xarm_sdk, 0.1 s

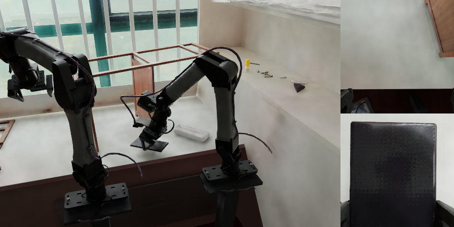R 245 11 47, 21 27 -94, 76 -65 -2, 72. L 271 405 303, 44 -5 -90, 2 -100 6, 90. Camera -728 187 728, 85 -23 -48, -26 -96 0
right.set_servo_cartesian([244.7, 11.3, 47.3, -179.0, -20.0, 49.0])
right.set_gripper_position(682)
left.set_servo_cartesian([270.9, 405.0, 303.1, 176.1, -26.0, 2.8])
left.set_gripper_position(850)

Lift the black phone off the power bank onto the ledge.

right.set_servo_cartesian([258.1, 61.9, 59.9, -180.0, -23.8, 50.8])
right.set_gripper_position(293)
left.set_servo_cartesian([270.9, 405.0, 303.2, 176.1, -26.0, 2.8])
